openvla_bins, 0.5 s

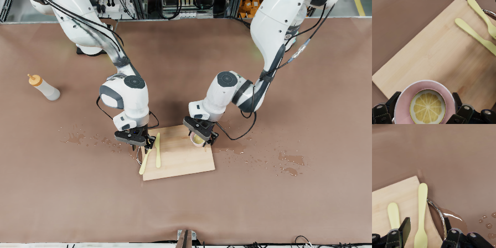R -202 113 978, -8 73 68, -97 -20 10, 50. L 50 70 988, -24 63 74, -77 -58 25, 74. Camera 1043, -2 -34 -94

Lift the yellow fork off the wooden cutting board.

135 135 139 126 127 129 149 128 128 128 128 128 128 103
